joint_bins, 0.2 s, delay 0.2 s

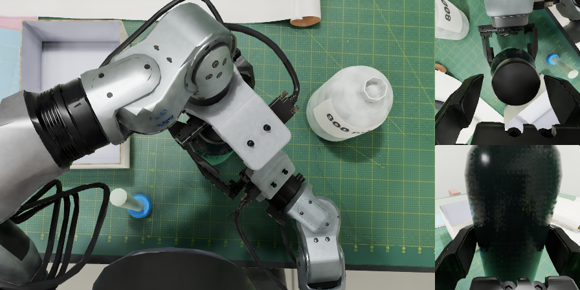R joints 4 -6 6 -39 5 17 46, 235 -21 138, 62 78 -1, 78 -62 -2, 70. L joints -139 37 -97 12 -52 19 -86, 234 -22 235, -20 -17 -97, -70 71 2, 70. Camera 149 2 784, 10 -4 -99, 3 -100 5

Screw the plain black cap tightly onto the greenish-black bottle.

128 128 128 128 128 128 128 88 122 128 128 121 113 160 144 221
